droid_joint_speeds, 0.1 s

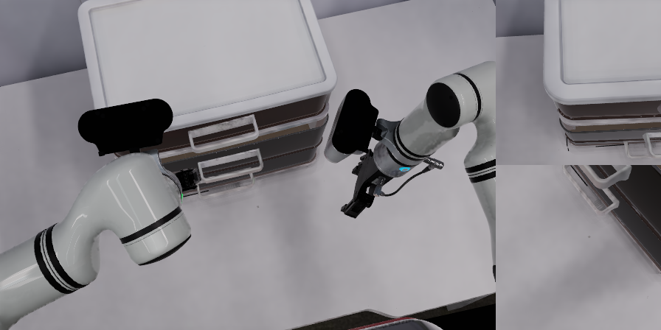R joints 40 118 -73 -73 24 101 -46, 361 -167 147, 6 20 -98, 85 -52 -6, 63. L joints -62 -92 120 105 -44 -101 -73, 393 119 277, 42 0 -91, 1 -100 0, 62. Camera 95 69 1068, 35 -8 -93, -23 -97 0

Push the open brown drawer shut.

done
